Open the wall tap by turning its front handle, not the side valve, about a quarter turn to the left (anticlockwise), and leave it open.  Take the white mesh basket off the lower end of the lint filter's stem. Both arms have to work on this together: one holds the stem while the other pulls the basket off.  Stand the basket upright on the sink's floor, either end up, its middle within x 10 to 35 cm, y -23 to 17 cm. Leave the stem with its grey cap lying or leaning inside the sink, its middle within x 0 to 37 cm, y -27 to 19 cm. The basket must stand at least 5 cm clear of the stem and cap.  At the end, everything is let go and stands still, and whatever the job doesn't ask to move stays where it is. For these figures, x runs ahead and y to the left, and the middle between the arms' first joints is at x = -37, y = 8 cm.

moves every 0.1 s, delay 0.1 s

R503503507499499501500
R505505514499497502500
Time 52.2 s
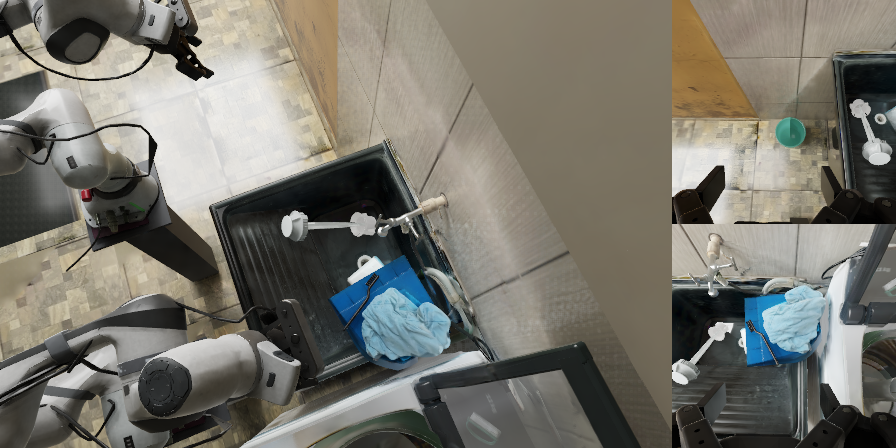C573 R489721261545587519539500408088e344677217 L425722420543588521537504407088e292678347

R510510528498495503493
R515512539497493504493
R516511541498493504495
R518512545498493505495
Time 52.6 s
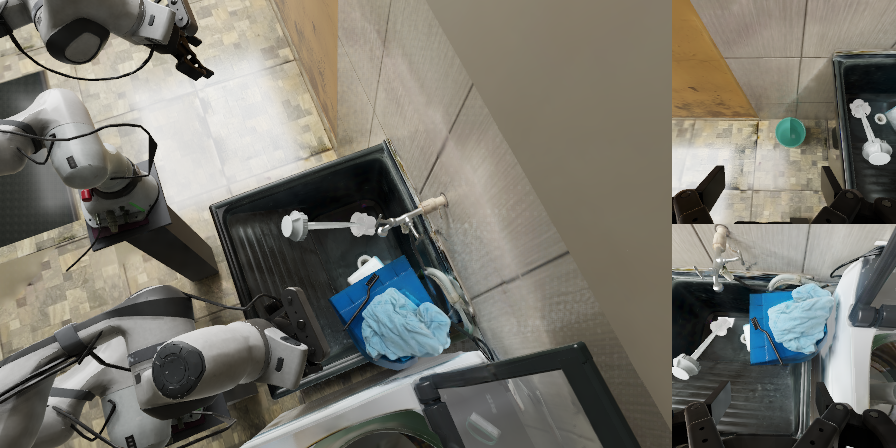C573 R491724267542589519543499410081e348673217 L425722420543588521537504407088e292678347

R520512546498493505494
R521512549498492506500
R517508537499495505500
R517508538499494505494
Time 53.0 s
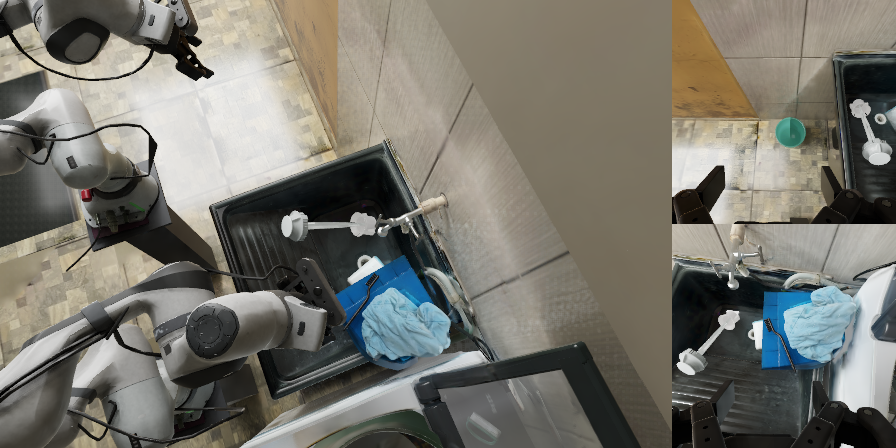C573 R495729280536591519551498414076e361663219 L425722420543588521537504407088e292678347

R518509540499494505494
R519511546499493505500
R515508538499494504500
R516509539499494504494
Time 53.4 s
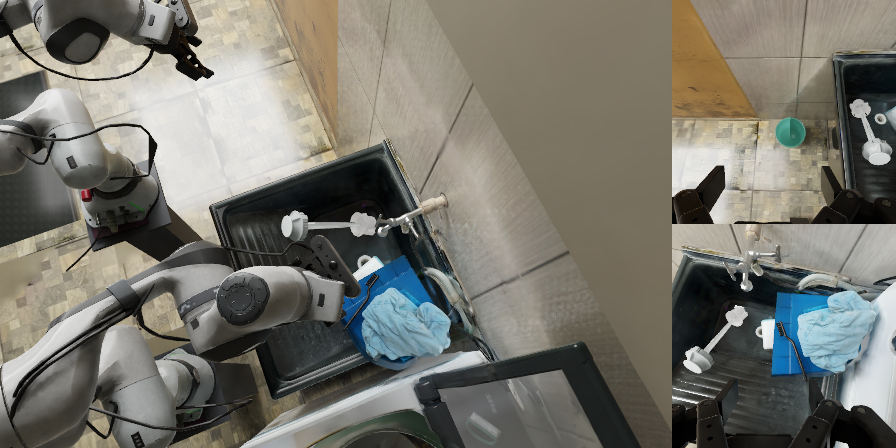C573 R498732288531593518556498417070e371657222 L425722420543588521537504407088e292678347

R517510541499493503494
R519511546498492504500
R515508537499493503500
R517510539499493502494
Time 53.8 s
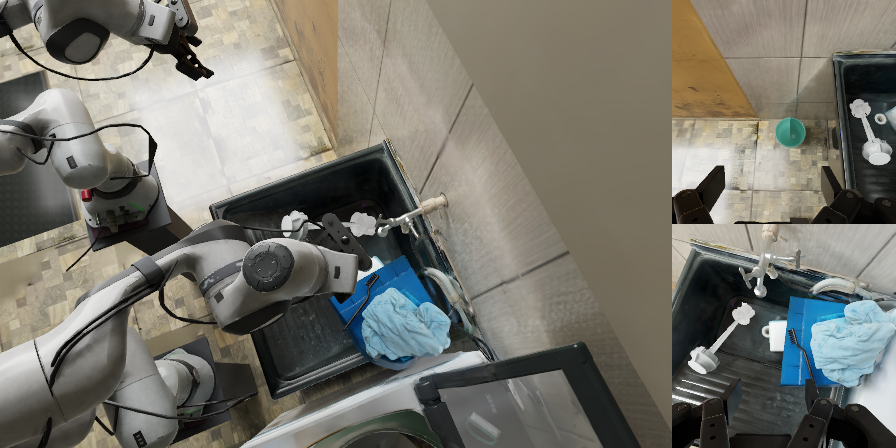C573 R502735298527595517560497420063e381652227 L425722420543588521537504407088e292678347

R518511541499492501494
R518512546498491501500
R514509537499493501500
R516509538498493498494
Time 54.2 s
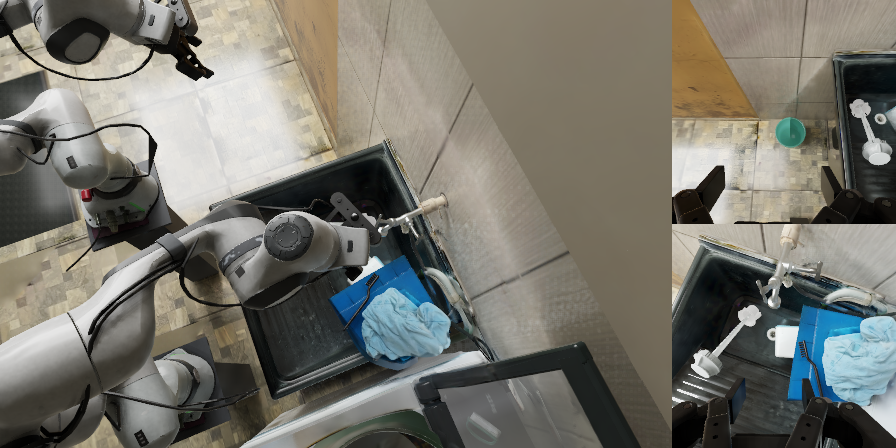C573 R505739309524596516565496424057e391650233 L425722420543588521537504407088e292678347

R518510539498492495494
R520511543497491493495
R519512541496492487500
R519511537496493481500
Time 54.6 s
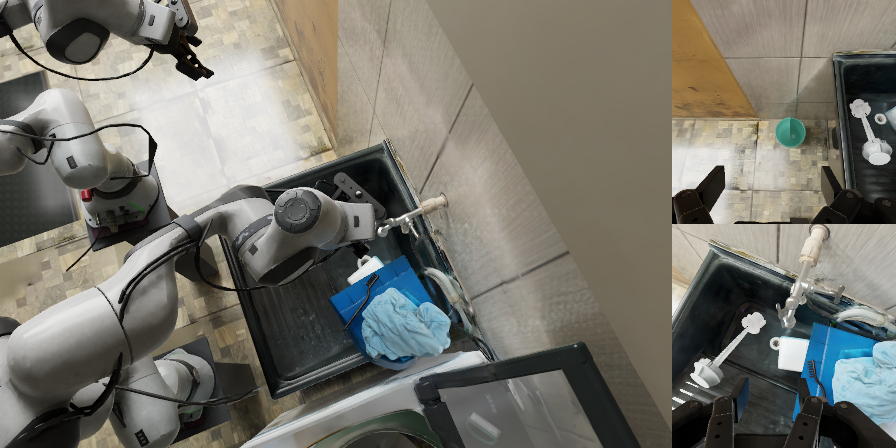C573 R509743320527595516571492430051e399649239 L425722420543588521537504407088e292678347

R514507527497496477494
R509504516499497475495
R505502506500499474495
R503501500500499474500
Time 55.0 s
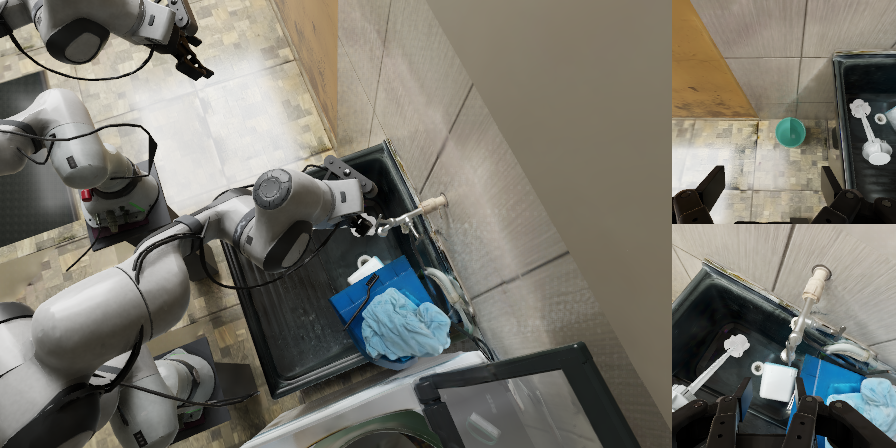C573 R514745330547587515570474434045e403649244 L425722420543588521537504407088e292678347

R509509499501500477500
R515515499501500481500
R516516499501500487500
R518517502502500493500
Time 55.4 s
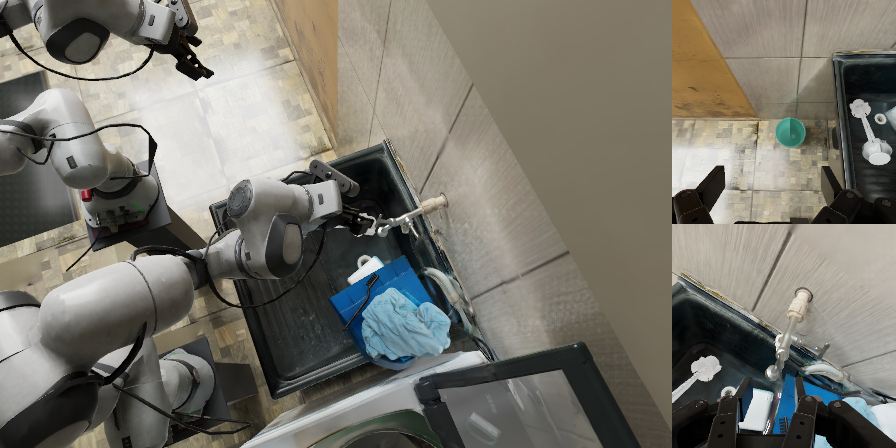C573 R517748330566574515563457435044e403649248 L425722420543588521537504407088e292678347

R519514506502500497500
R519510509
R517509509
R514507508
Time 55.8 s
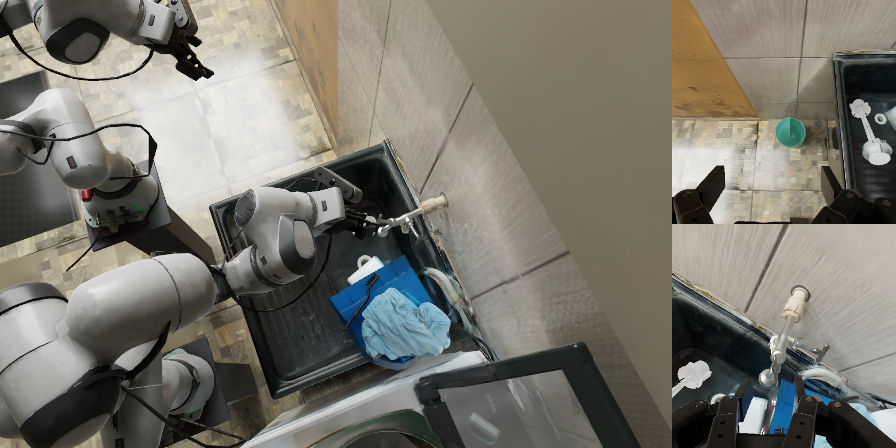C573 R522754330569571515561455434044e409650250 L425722420543588521537504407088e292678347

R510504506
R509503504
R509502503
R510502502
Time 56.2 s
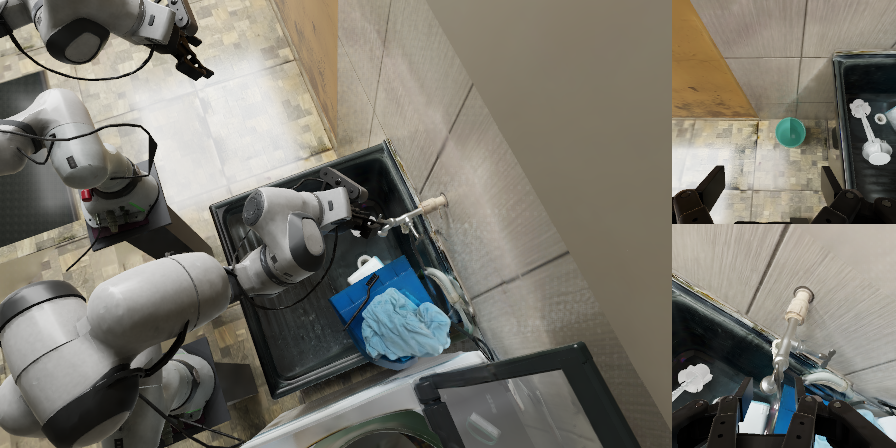C573 R524756332568572516562456434044e414651251 L425722420543588521537504407088e292678347

R511503502
R510502502
R508501501
R507499500
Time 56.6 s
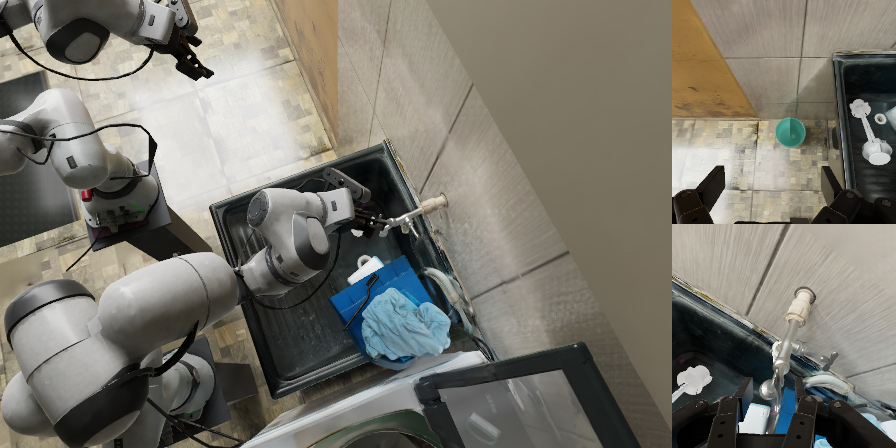C573 R525758332568572517562457434044e417651251 L425722420543588521537504407088e292678347

R505497499
R505496499
R504496498
R504497498
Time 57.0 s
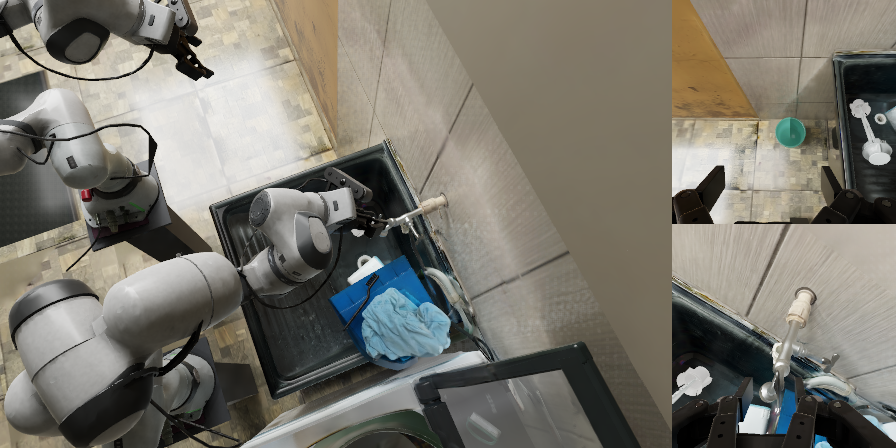C573 R526758333568571517562457434044e418651251 L425722420543588521537504407088e292678347

R502498498
hold
hold
hold
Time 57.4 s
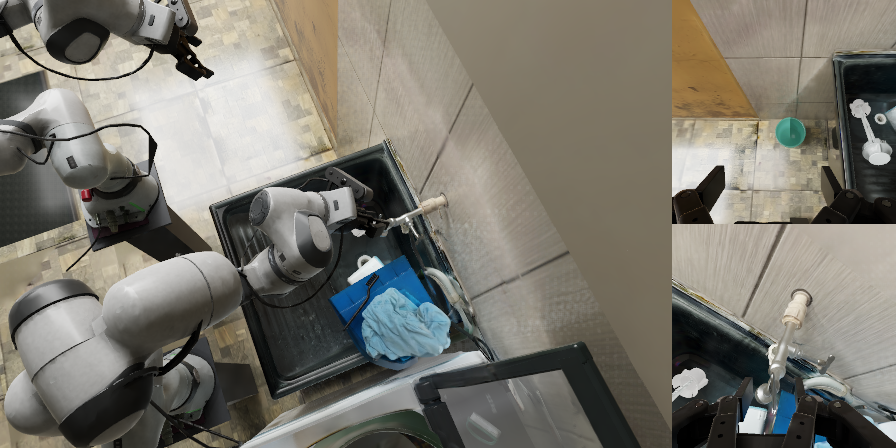C573 R527757332569571516561456434044e418651251 L425722420543588521537504407088e292678347

hold
R500500500500500500460
R500500500500500500460
R500500500500500500460
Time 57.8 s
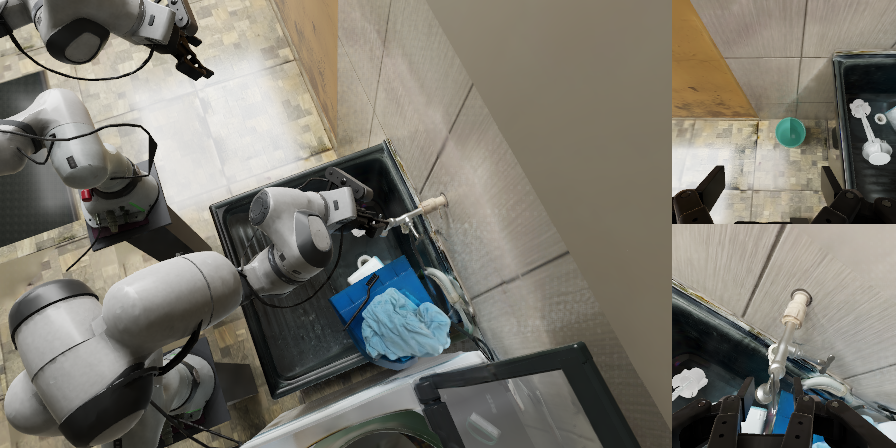C573 R527757332569571516561456434031e418651251 L425722420543588521537504407088e292678347

R500500500500500500470
R500500500500500500479
R500500500500500500488
R499500500500500500493
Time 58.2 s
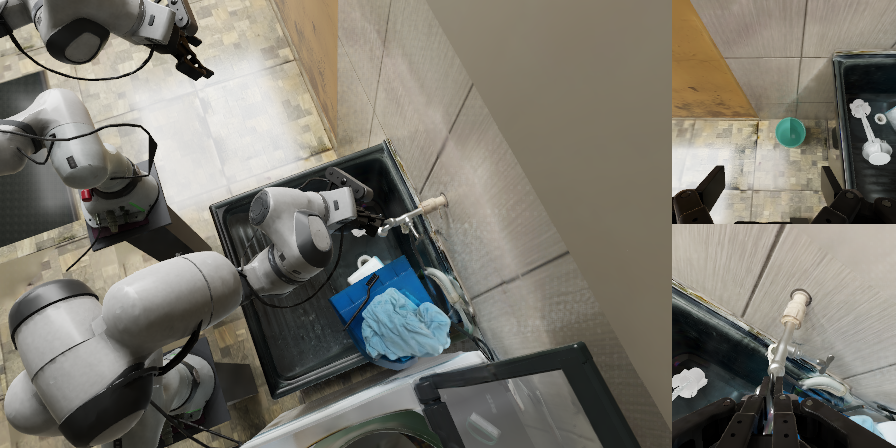C573 R527757332569571516561455434007e418651251 L425722420543588521537504407088e292678347

R499500500500500500493
R499500500500500500493
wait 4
R499500500493493499493
R499500500486486497493
R499500500474473494493
R499500500464463492493
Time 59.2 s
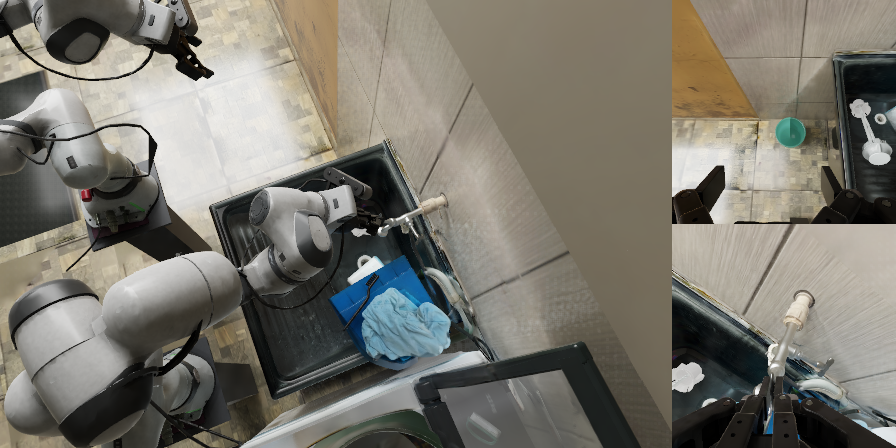C573 R527757332569570516564450442007e418651251 L425722420543588521537504407088e292678347

R499500500457455490493
R499500500452451489493
R499500500450449489493
R499500500449448489493
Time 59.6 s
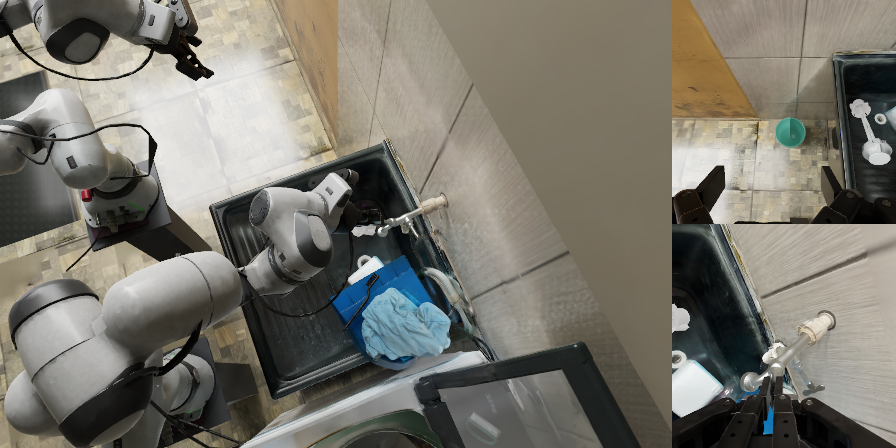C573 R527757332569570516571430499007e418651251 L425722420543588521537504407088e292678347

R499500500451451489493
R499500500454453490493
R499500500463462492493
R499500500471470494493
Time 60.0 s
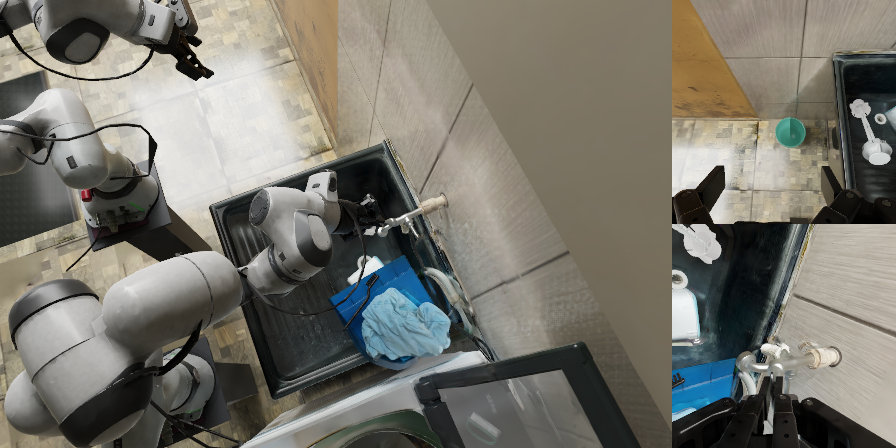C573 R527757332569570516548438562007e418651251 L425722420543588521537504407088e292678347

R499500500482481496493
R499500500489489498493
R499500500494495499529
R499500500497497499529
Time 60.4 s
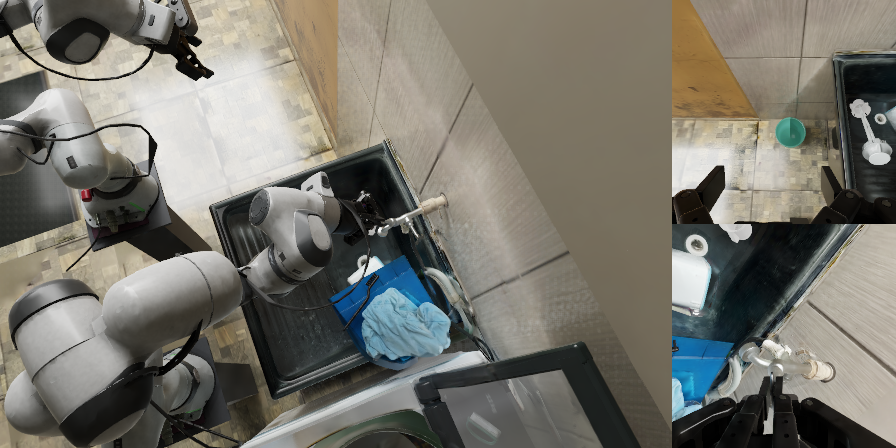C573 R527757332569571516532450580008e418651251 L425722420543588521537504407088e292678347

R499500500498498500528
R500500500499499500518
R501500499499499500509
hold
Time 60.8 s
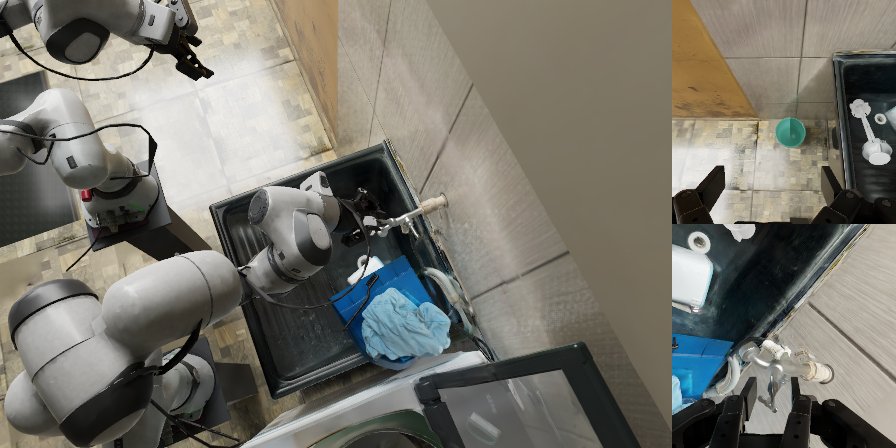C573 R527757333569570516530451582036e418651251 L425722420543588521537504407088e292678347

hold
hold
hold
hold
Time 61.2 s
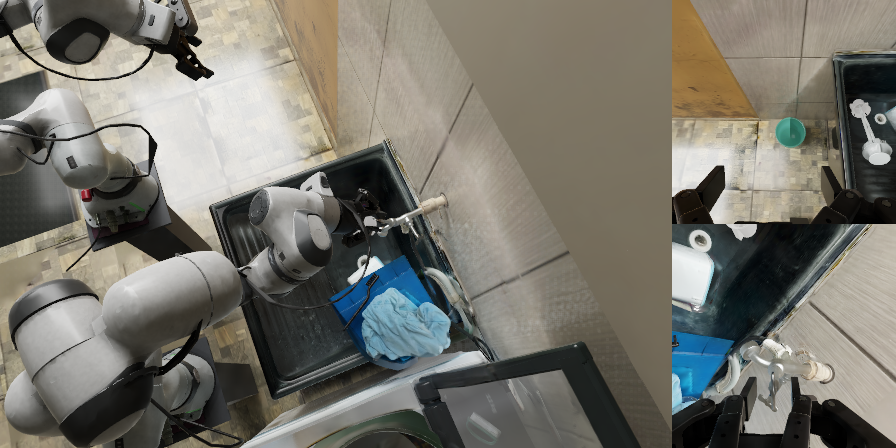C573 R527757332569570516530452582036e417651251 L425722420543588521537504407088e292678347

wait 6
R491491499
R483483497
R470476495502505501500
R458471493503509502500
R462476491503508501500
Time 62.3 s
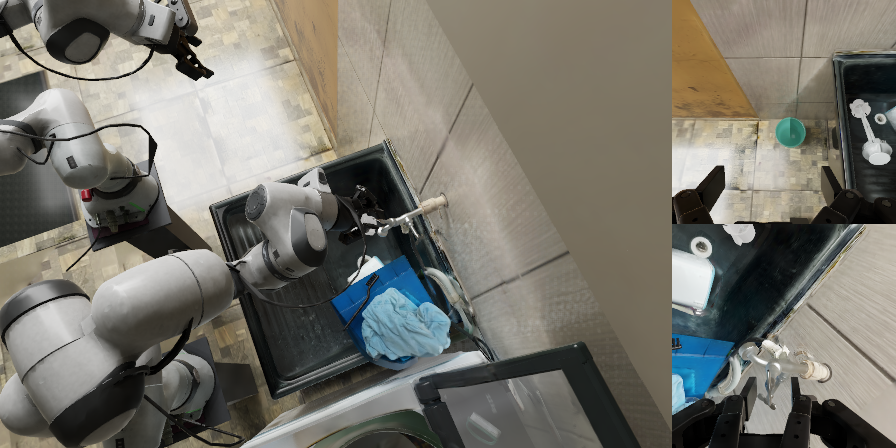C573 R524754334568572516533451581036e414651251 L425722420543588521537504407088e292678347

R466488490503514501505
R473501490504519503505
R476511494507524505506
R477515500508526506500
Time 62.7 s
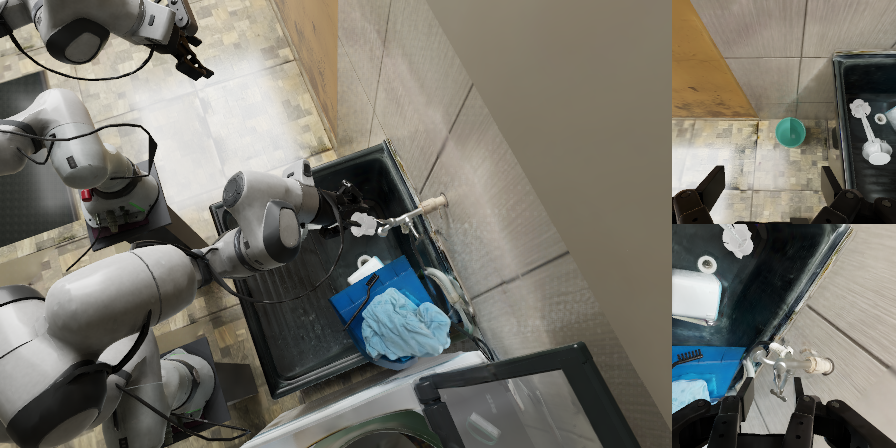C573 R515750333567573511544448573041e403650250 L425722420543588521537504407088e292678347

R478516502509527506500
R479516505510527506500
R481517508510527506505
R482517510510527507505
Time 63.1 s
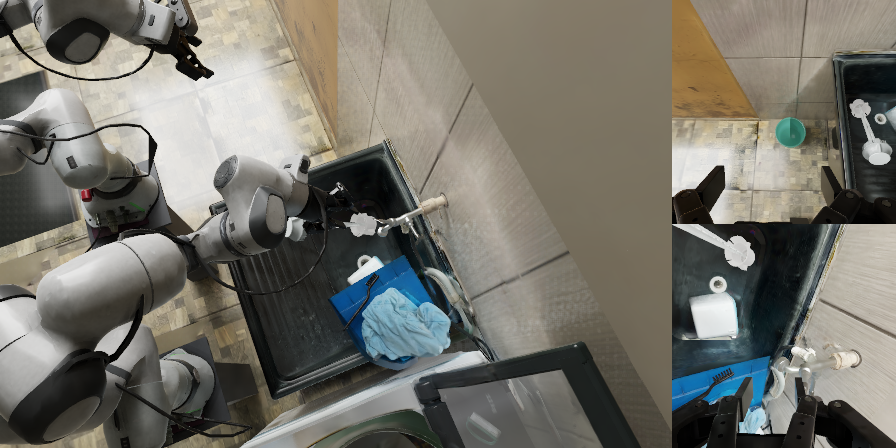C573 R508755333564577500564446555044e402650251 L425722420543588521537504407088e292678347

R483518511510528507506
R483518512510528507500
R483518513510527507505
R483518513510527507500
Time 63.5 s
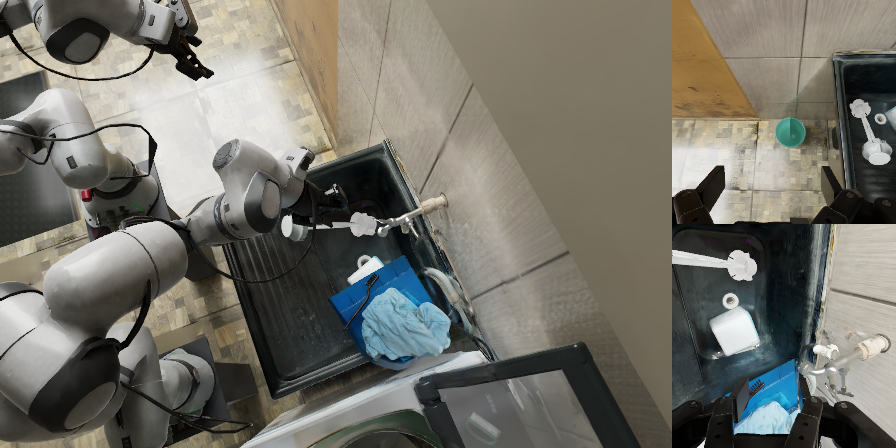C573 R502759335558581492579446530051e406650253 L425722420543588521537504407088e292678347

R483518513510527507500
R482518513510528507500
R483519513510528507500
R484521514510528507500
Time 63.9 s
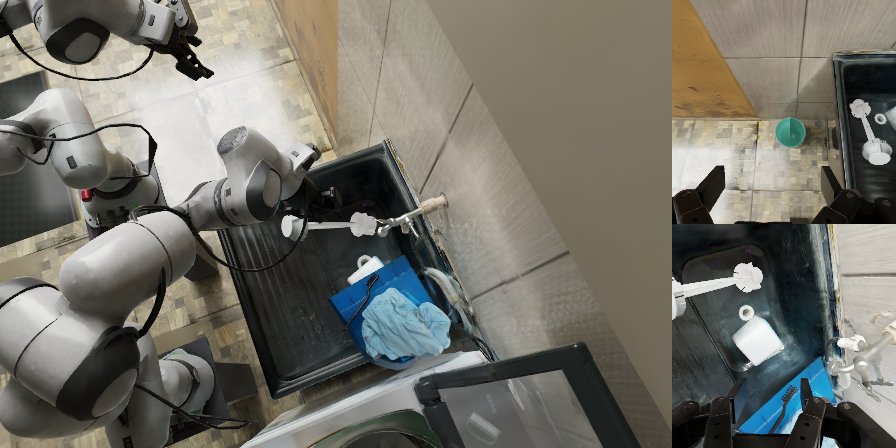C573 R497764337550586486587450503054e411651255 L425722420543588521537504407088e292678347

R487524514510528507505
R489526515510528508505
R492530516510528508505
R494532516510528508500
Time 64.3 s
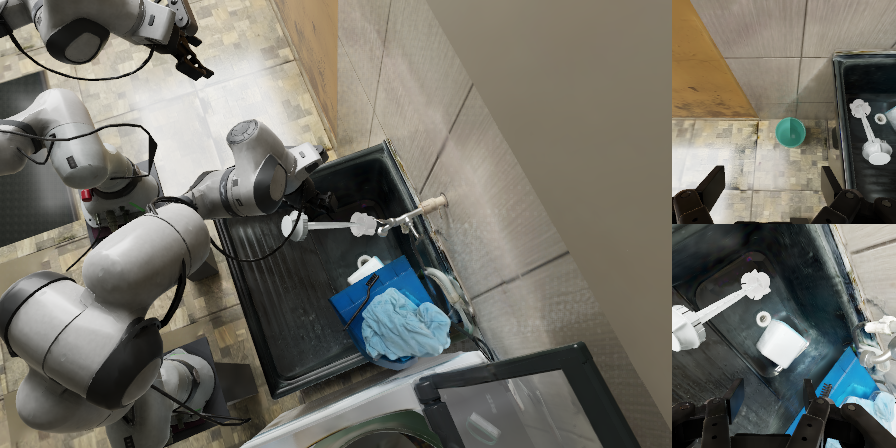C573 R492771340540590483587457475060e418653258 L425722420543588521537504407088e292678347

R497536517509528508500
R499538517509528508500
R501540518509528508500
R502541519509528508500
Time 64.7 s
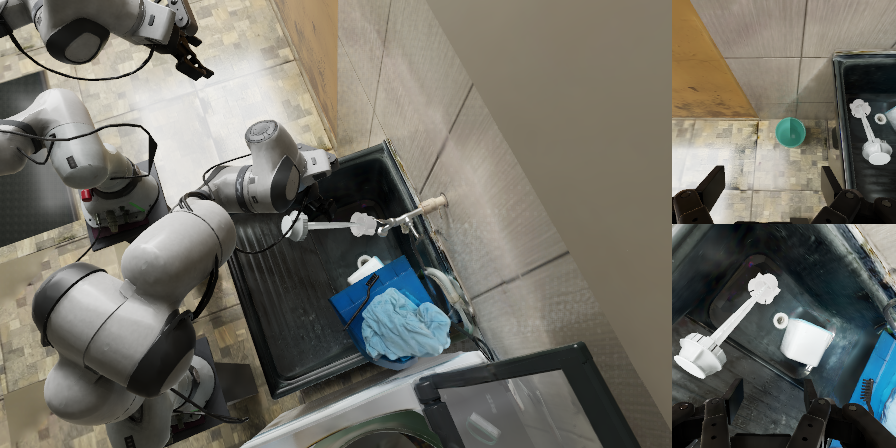C573 R491781343529594483580467450061e427656261 L425722420543588521537504407088e292678347

R503542521510528507500
R503543523511527507500
R503543524511527507500
R503543523511527507500
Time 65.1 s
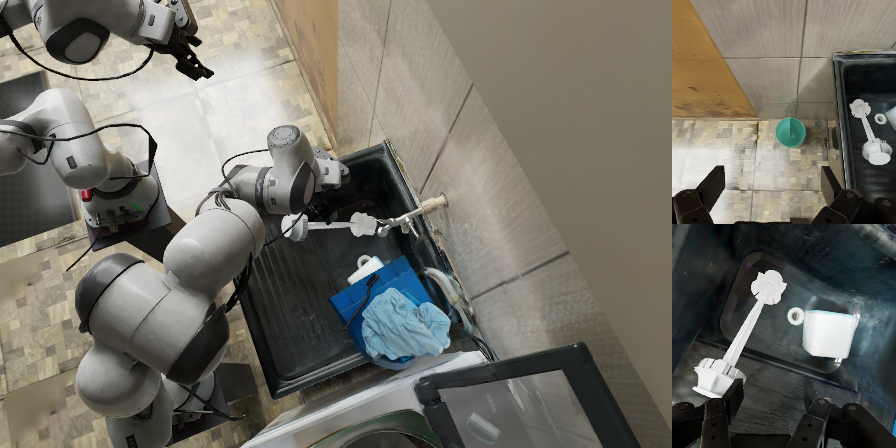C573 R491792347518597485565477428061e437662265 L425722420543588521537504407088e292678347

R504543523511528507500
R504543523511528507500
R504546522511526506500
R504548521510524506500
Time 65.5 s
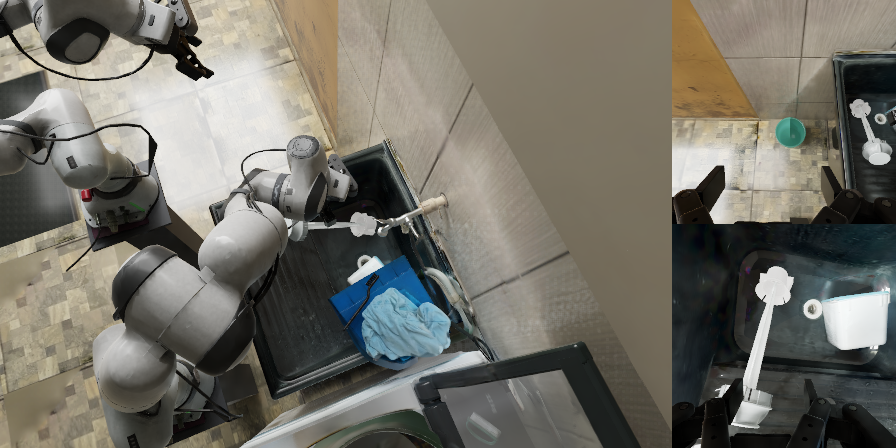C573 R491804352508599492545489412061e445669269 L425722420543588521537504407088e292678347

R503542518508520505500
R504544515506515504500
R505544513504511502500
R505543512503509502500
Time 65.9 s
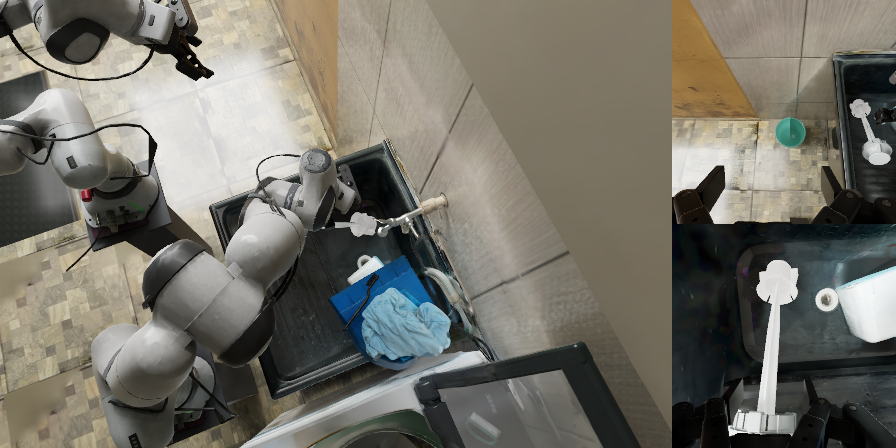C573 R491817355503600498530497405061e452676273 L425722420543588521537504407088e292678347

R504533510503506501500
R505529509502504500500
R506525507502503499500
R506524506
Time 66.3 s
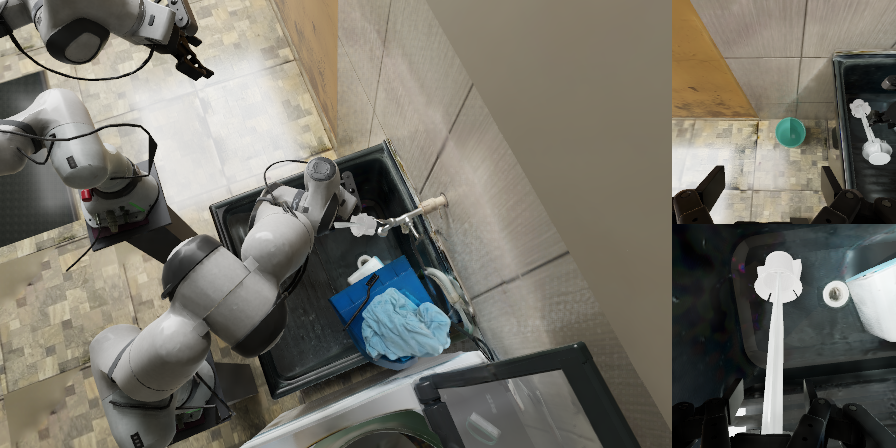C573 R492827356500600499525499403061e456682276 L425722420543588521537504407088e292678347

R506522505
R505520505
R505515504
R505513504
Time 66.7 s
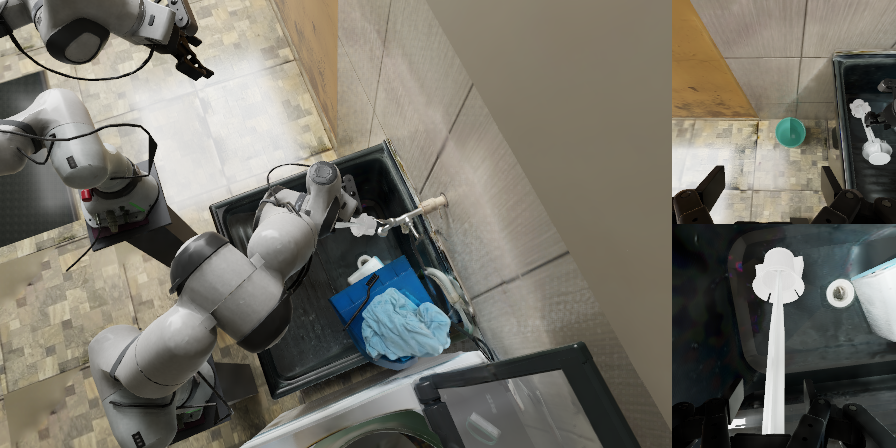C573 R492832357500600500524500403061e457685278 L425722420543588521537504407088e292678347

R505512504
R505513503
R505514503
R505513503
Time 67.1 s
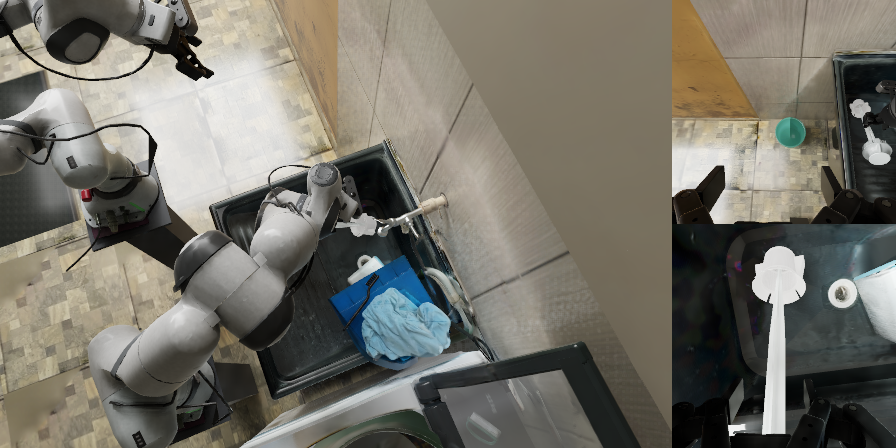C573 R492834357500600500524500403061e458687279 L425722420543588521537504407088e292678347

R505511503
R504508503
R504506503
R504504503
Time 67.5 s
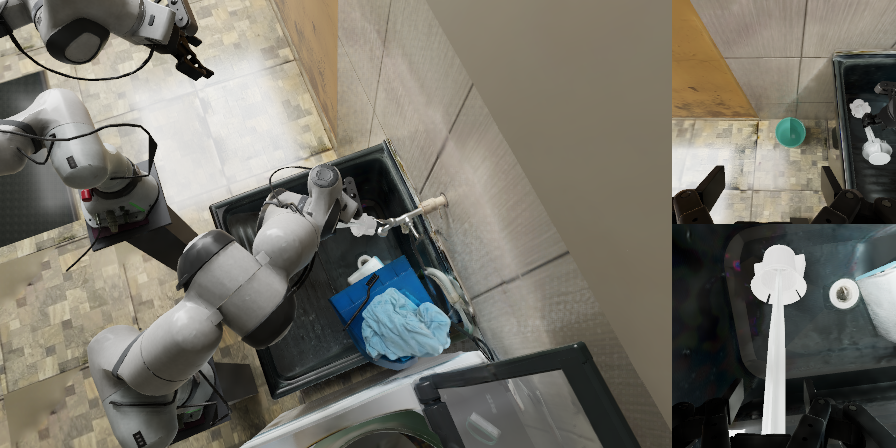C573 R493836357500600500524500403061e459689280 L425722420543588521537504407088e292678347

R504504502
R503504502
R502504501
R501504501
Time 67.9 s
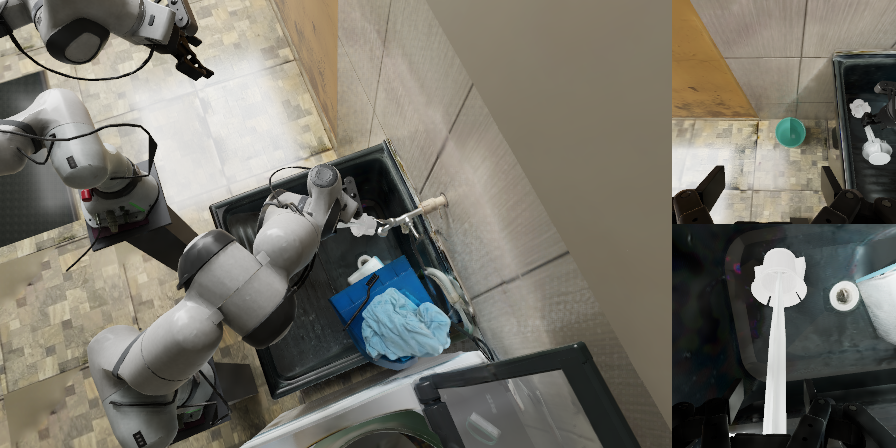C573 R493837358501600500524500403061e459689280 L425722420543588521537504407088e292678347

R501502501
hold
hold
hold
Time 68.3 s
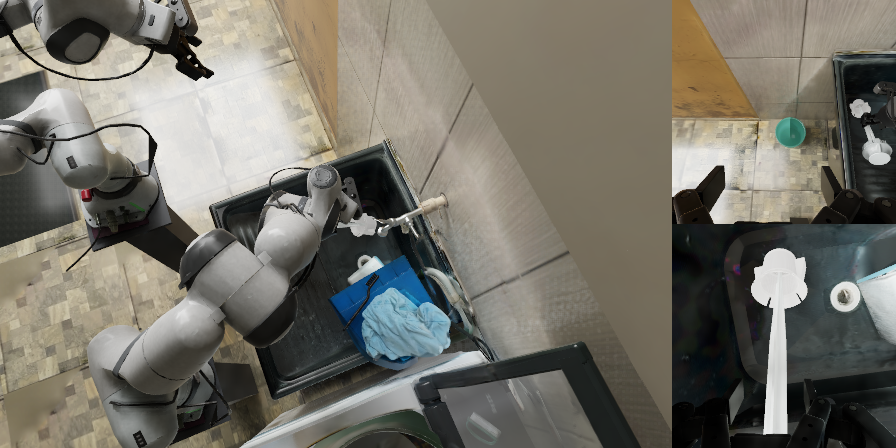C573 R493838358502600501523500403061e459690280 L425722420543588521537504407088e292678347

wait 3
R499508499
R499517499
R498527499500500500492
R498534500500500500492
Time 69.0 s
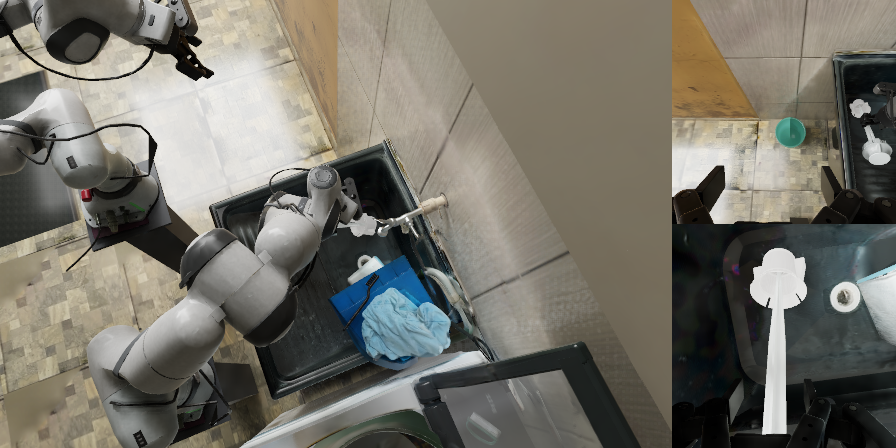C573 R493839358502600500523500403060e459691281 L425722420543588521537504407088e292678347

R499533501500500500492
R500529502
R501519503
R502510503
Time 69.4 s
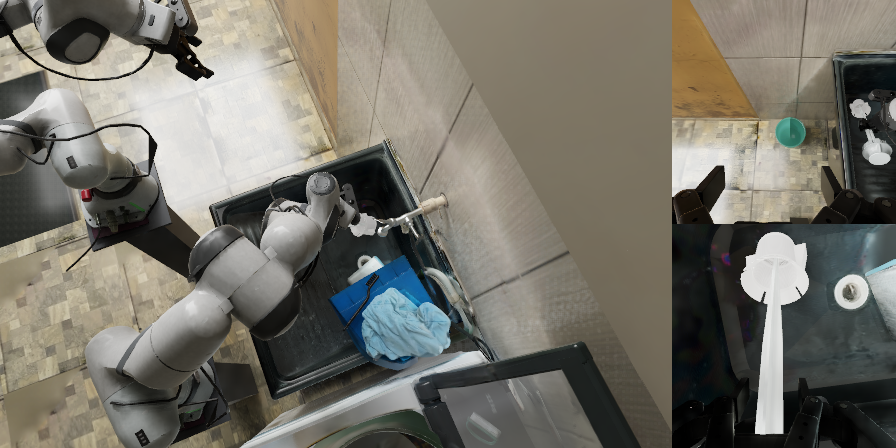C573 R492848357502600500524499403050e460696284 L425722420543588521537504407088e292678347

R502503503500500500460
R502500502500500500460
R501499501500500500460
R500500500500500500463
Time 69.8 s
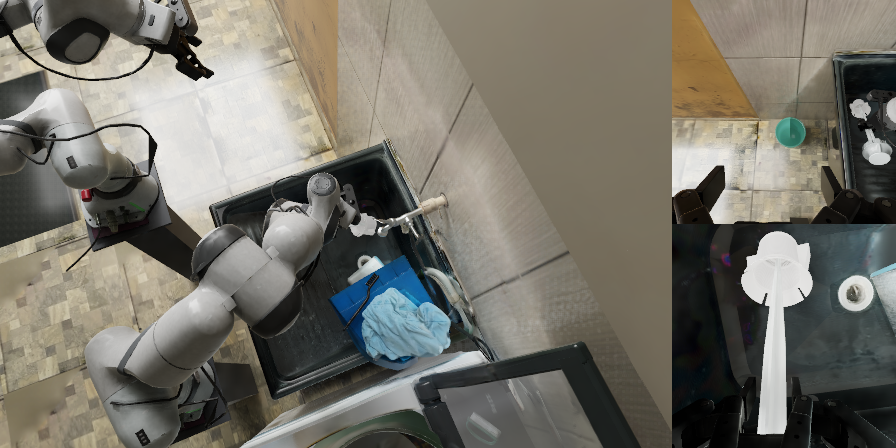C573 R493850358502600500523500403033e461698285 L425722420543588521537504407088e292678347

R499501499500500500472
R498501499500500500477
R498501499500500500477
R498501499500500500477
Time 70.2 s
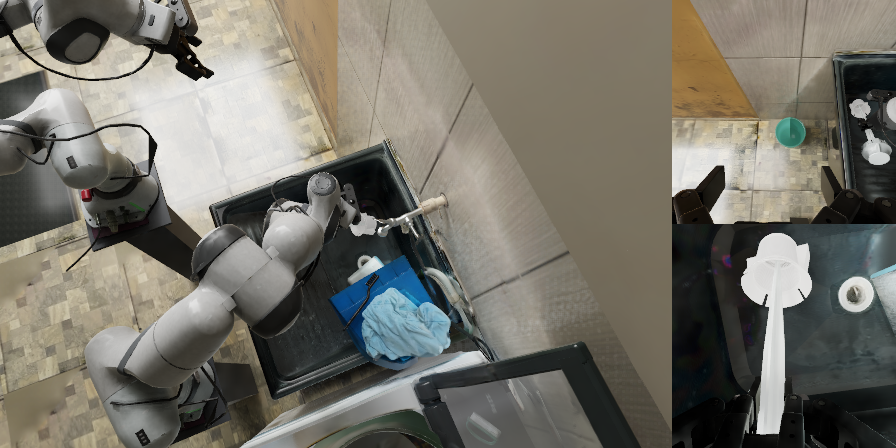C573 R493850358502600500523500403024e461698285 L425722420543588521537504407088e292678347

R499501499
R499501499
R499501499
R499501499
R498491498501499500490
R497481496501498499490
R495467495503496499490
R494452492504494498490
R495443490504493497490
R495436487504492497490
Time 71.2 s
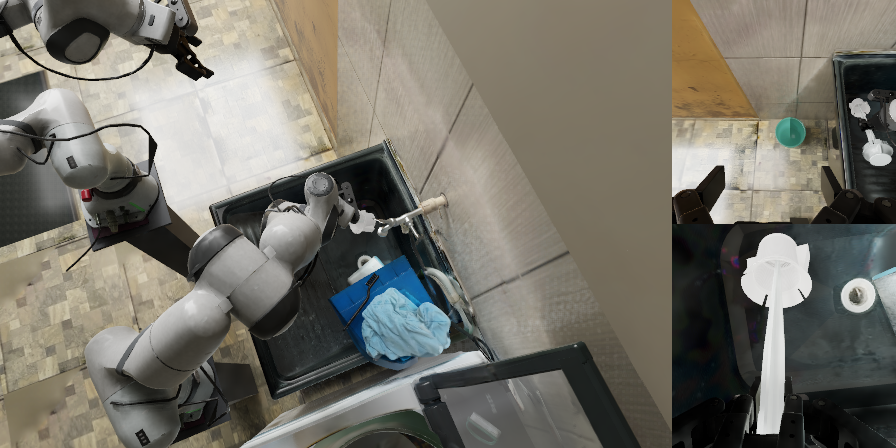C573 R492845359503600503526502403024e459694284 L425722420543588521537504407088e292678347

R494433484504492497490
R493433483504491497490
R493448484503493497490
R493449484504492497490 L502500499499501500500
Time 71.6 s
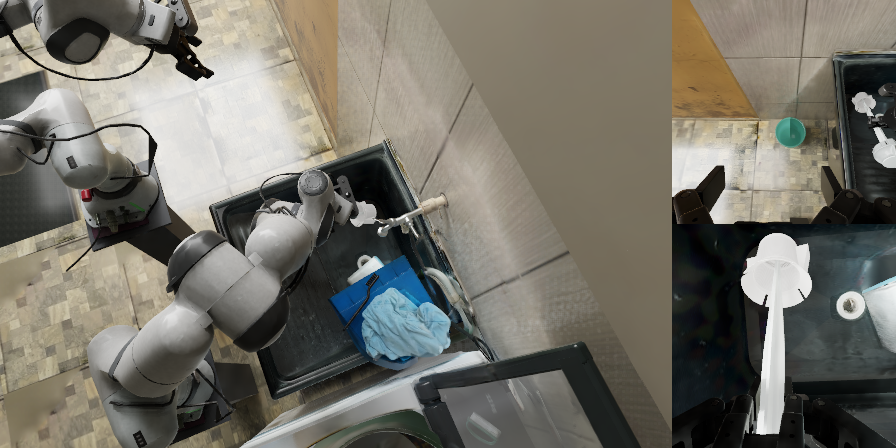C573 R492831358506599508532505405024e456683278 L425722420543588521537504407088e292678347

R492448485506490496490 L504501498498501500500
R492443486507488496490 L506501497497502500500
R495452486505491496490 L506501497497502499500
R496449485507489495490 L510501495494503499500
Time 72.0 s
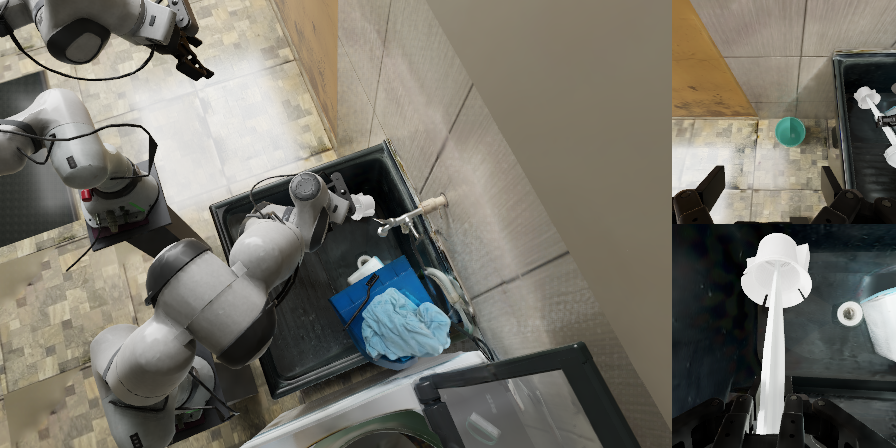C573 R490820356509599514540510409024e451675271 L425723420543588520537503407088e292678347

R495447486509486493490 L514500494492504498500
R495454487508487494490 L514500494493505498500
R496454485509486492490 L522501491488507498500
R496454486510484491490 L530503488484510497500
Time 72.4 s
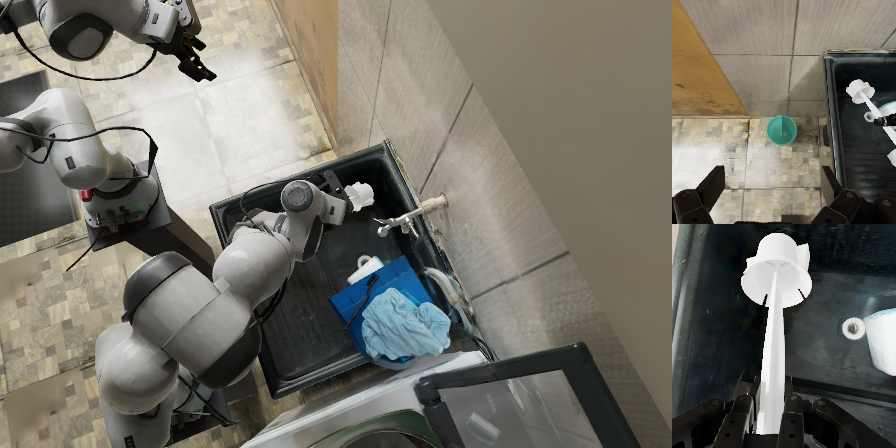C573 R489809355512596524551515415024e447668264 L427724418544589514535497406088e293675351

R497455487512481490490 L538505485480512497500
R499457486513480489490 L543506484478513497500
R501459485513480488490 L546507485477514497500
R502462486513480487490 L547507485477514497500
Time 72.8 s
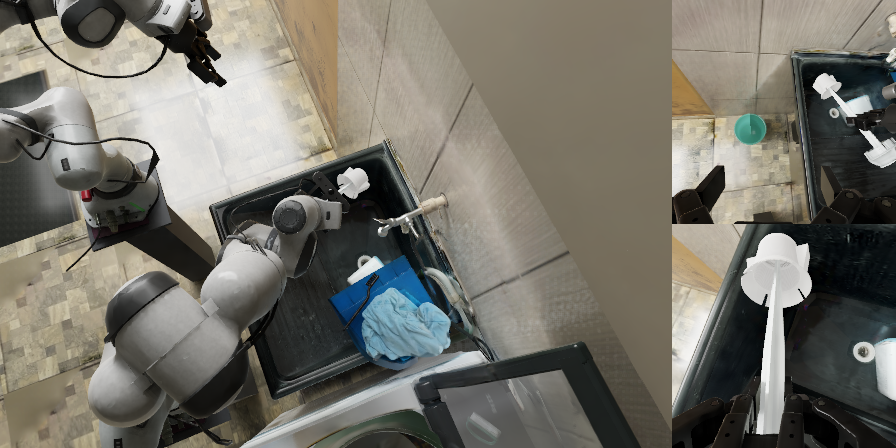C573 R488798354513591539567522428024e445663255 L435726413548588492524478405088e297669363

R502463487513480487490 L546507486477514497500
R502464489513480486490 L546506487477513498500
R502465492514479486490 L545506487477513498500
R503465495515479487490 L543506486477514498500
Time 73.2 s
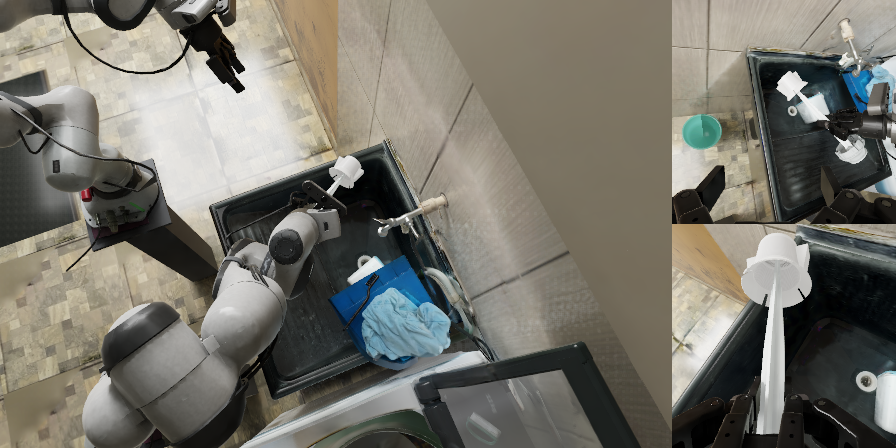C573 R487789351513583554581522446024e446662243 L448729407548580465511455411088e308660379

R503465498516478488490 L542505485478515498500
R505463499517478488490 L542505485478515498500
R506462501519478488490 L542504486478514498500
R506461502519479489490 L542505487479514498500
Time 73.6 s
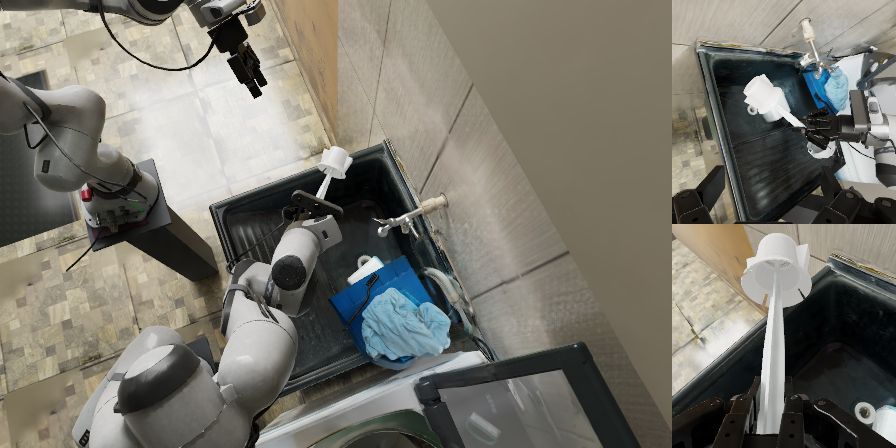C573 R485782349509575566593518467024e451667229 L459731402544567441498435424088e324655390

R507468503515485492490 L532504493486510498500
R507467502515485492490 L530504495488509498500
R508467502514484491490 L527502495489509498500
R509470502512487491490 L521499496490508498500
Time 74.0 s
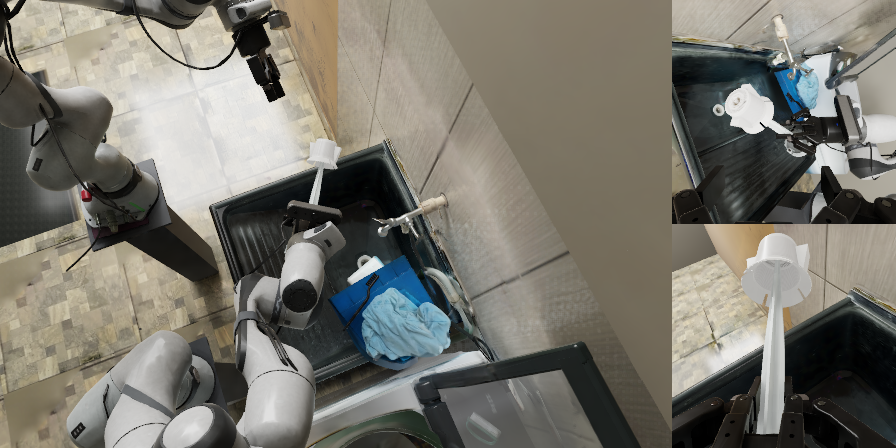C573 R484776349502565576598515485024e458680210 L467733398538555426490422438088e344651393

R512468501513487491490 L519501498493506498500
R513469500512488491490 L517502498495505498500
R513471499511489491490 L514500498495505498500
R514472499510491492490 L511500499496504499500
